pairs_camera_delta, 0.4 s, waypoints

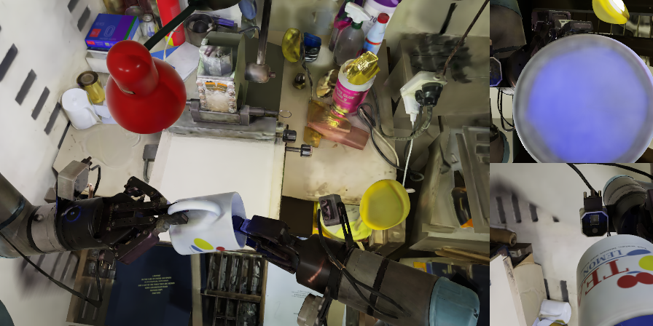R -8 107 565, -84 -25 49, -27 -59 -76, 45. L -95 71 502, 96 -14 -22, -1 -85 52, 11. Camera 877, 0 -47 -88

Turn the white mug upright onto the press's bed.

R: position x=+0 y=-1 z=+0 rotation rx=+0.0 ry=+0.0 rz=+0.1 grip=-4 | L: position x=+0 y=+0 z=+0 rotation rx=+0.1 ry=+0.0 rz=-0.3 grip=-10
